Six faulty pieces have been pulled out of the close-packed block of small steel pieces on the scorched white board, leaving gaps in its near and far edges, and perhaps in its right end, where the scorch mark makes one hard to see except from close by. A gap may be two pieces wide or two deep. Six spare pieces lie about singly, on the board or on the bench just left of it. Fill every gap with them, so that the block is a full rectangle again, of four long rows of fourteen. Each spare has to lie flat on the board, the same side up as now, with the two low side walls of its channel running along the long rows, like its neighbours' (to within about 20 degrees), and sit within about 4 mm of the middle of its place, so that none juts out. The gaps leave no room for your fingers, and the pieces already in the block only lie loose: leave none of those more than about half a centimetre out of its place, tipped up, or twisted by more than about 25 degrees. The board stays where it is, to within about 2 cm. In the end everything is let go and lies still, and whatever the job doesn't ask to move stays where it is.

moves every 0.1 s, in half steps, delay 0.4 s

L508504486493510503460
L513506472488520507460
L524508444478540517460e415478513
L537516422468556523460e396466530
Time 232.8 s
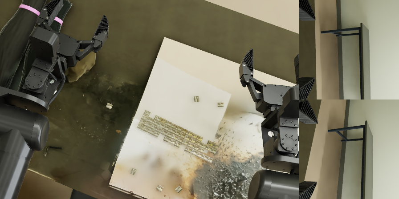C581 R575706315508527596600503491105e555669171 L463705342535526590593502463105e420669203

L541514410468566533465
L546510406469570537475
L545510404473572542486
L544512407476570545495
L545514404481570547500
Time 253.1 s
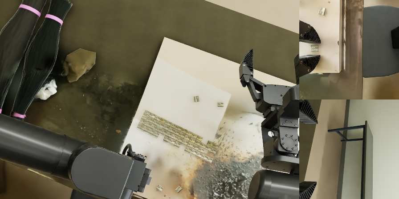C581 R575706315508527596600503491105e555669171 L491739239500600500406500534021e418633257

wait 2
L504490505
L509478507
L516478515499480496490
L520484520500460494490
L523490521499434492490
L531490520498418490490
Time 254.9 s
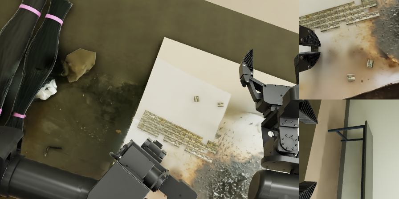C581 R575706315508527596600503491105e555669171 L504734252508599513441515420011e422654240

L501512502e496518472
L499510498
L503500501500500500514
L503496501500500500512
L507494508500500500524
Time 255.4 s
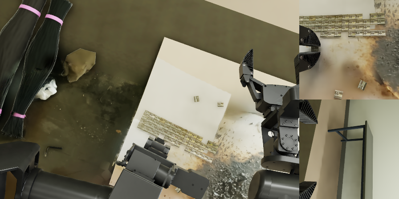C581 R575706315508527596600503491105e555669171 L506737254507598516457518411011e429659233

L512496515500500500518e508504493
L514498520500500500512e507506491
L510502520499498498505
L507500512
L502500506
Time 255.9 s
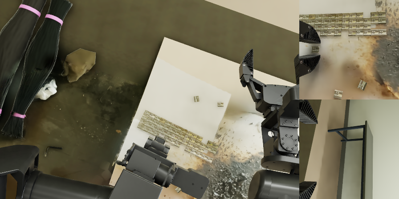C581 R575706315508527596600503491105e555669171 L506737254507599516457517411027e429660232

hold
hold
hold
hold
hold
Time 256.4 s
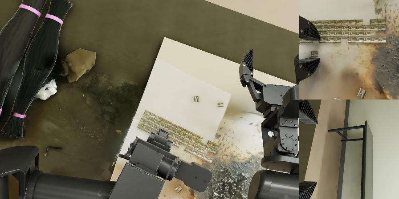C581 R575706315508527596600503491105e555669171 L508737257508598516458517411035e430661231

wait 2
L504500505
L506500511
L508498516
L510498520
L510498520
L510498520
L510498520
L510498520
L506498515
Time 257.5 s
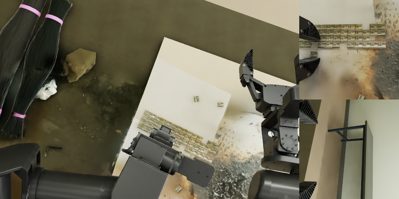C581 R575706315508527596600503491105e555669171 L509738260508599515458517411036e431660231

L504498511
L503498507
L503498503
hold
hold
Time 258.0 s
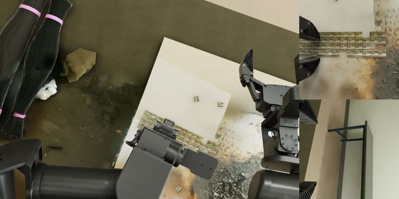C581 R575706315508527596600503491105e555669171 L511738264508599515458517411036e433660232

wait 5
R494504489492492501460 L496496495
R487508477484484502460 L493492488
R481512454470470500460 L490480480
R472520438461460499460e604470476 L489472476
R473518427455454493465e622456491 L460466496498502501500
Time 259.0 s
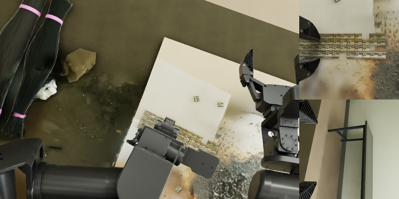C581 R575707315507528596600503492104e557668171 L511737264508598516458517411036e433659233

R462524422450446487475 L428466514494502500500
R461518423451444482486 L396460535494500500500
R463520424453446477495 L384452537491500499500
R463522424455446472500 L378452539491500499500
R462524422458444469500 L379452541493500498500e384454486
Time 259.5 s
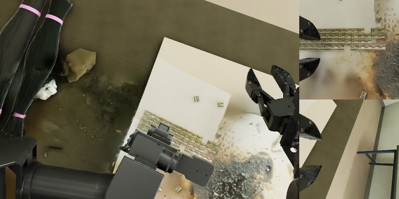C581 R568713300478558579597505523046e575662168 L505731261507599514458516411036e426657234

R464524422463442463500 L379456537493500498500e389448477
R464526422465442458500 L376460534491498499500
R464524428471446457500 L375460538492498501500
R469522435476450460500 L374460541492500501500
R477516451485464471500 L386466538494500500500
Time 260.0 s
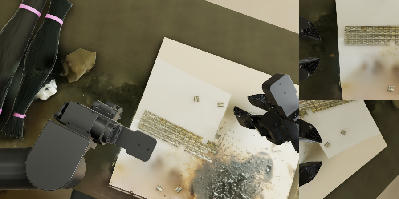C581 R559720279468589533577504564037e594648182 L475721270507600506457509410036e398647236

R482510468492474479500 L394470535496500500500
R495504487496488491500 L423484522
R494500496 L445492518498498501500
L476498505
L489498504
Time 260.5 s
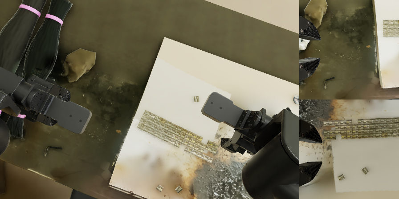C581 R552725263490599504547501588037e596638199 L446712278508600498456501410036e377630230

hold
hold
R493502511499512498500
R485502523499524498500
R463508544499548498500
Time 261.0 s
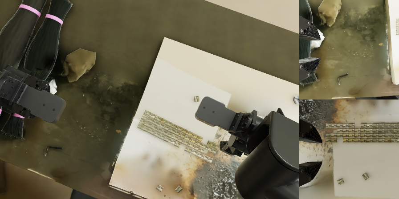C581 R551725262493600503543501590037e594638201 L437711281508600497457500410036e371624228

R456512559497562503500
R463510537497544499500
R469506561497564493500e440462591
R449506585497590493500e393484596
R431510596494604496500e363498590
R421512598490614497500e349498586
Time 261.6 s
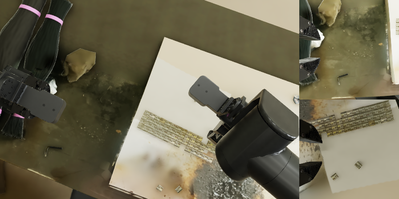C581 R545729268494600502566502575037e584643208 L437711281508600496457500410036e371624228

R425514575487600500500e368490571
R438516545486582503500e397484556
R466514513488546502500e443488530
R496508500496512500500
hold
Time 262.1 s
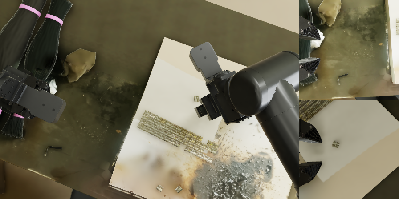C581 R539732284500600506593498537037e571640221 L437711281508600496457500410036e371623228

hold
hold
hold
R500512500500500500491
R498524501498498501491
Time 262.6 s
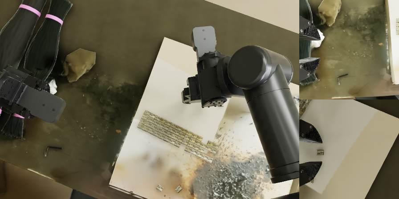C581 R533734288499600501599501511037e559639227 L437711281508600496457500410036e371623228

R500524500497498499489
R503514501501498497493
R503510501
R501510497e507488506
R501506497e505486509
R515506499
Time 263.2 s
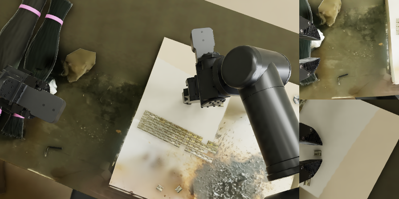C581 R533737288499600500599501511027e557638228 L437711281508600496457500410036e371623228

R510504498
R508504499
R508504499
R508504499
R506504498
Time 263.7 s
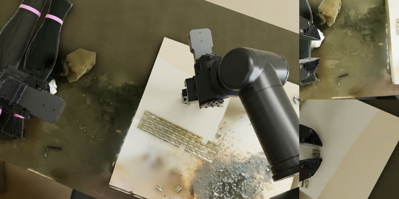C581 R532738288499600501599501512024e558637229 L437711281508600496457500410036e371623228

R506504498
R506504498
R506504498
R506504498
R506504498
R506504498
R506502498
R506498498
R506500498499500498482
R499500498498500501482
R497500499498500501487
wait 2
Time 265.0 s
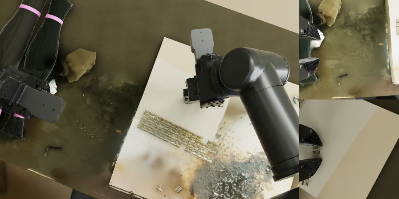C581 R533738288500600501599500512022e559636229 L437711281508600496457500410036e371623228

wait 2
R502490493
R504478488
R506478481500484506491
R506484476499466509491
R519488465497442510491
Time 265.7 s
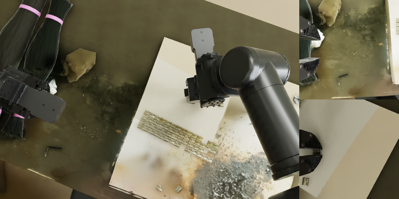C581 R533738288500600500599500512010e559636229 L437711281508600496457500410036e371623228

R521488458498428511491e569446506
R530490450495420508491e571432508
R539496445493416505491
R528500449493426505491
R527504453493436503491
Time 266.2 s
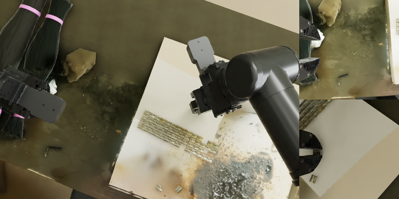C581 R534734281492600497591508540010e568634227 L437711281508600496457500410036e371623228

R518508468494456502491
R512510481496472501491
R504512492498488501491
R501516497
R497512503
